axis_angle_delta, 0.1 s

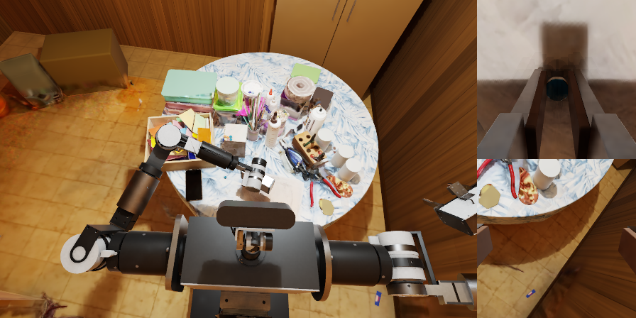R 182 -540 471, 57 -1 -82, 48 -81 35, 74. L 360 -47 26, 7 -4 -100, -50 -87 0, 12. Camera -110 37 1150, 49 1 -87, 4 -100 2

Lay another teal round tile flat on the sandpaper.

left position: -0.2 -0.2 0.0; rotation: 0.65 -0.32 -0.69 0.1; gripper: 0.7
